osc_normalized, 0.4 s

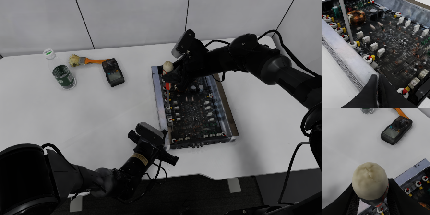R 392 -89 216, 31 70 -64, 88 -46 -8, 28. L 272 -61 63, 72 -53 -45, -60 -80 0, 0. Camera 16 -33 700, 48 -4 -87, -9 -100 0

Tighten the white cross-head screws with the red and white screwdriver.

[0.024, 0.042, -0.019, -0.085, 0.045, -0.439, 1.00, 0.003, 0.003, 0.000, 0.000, 0.000, 0.000, 1.00]
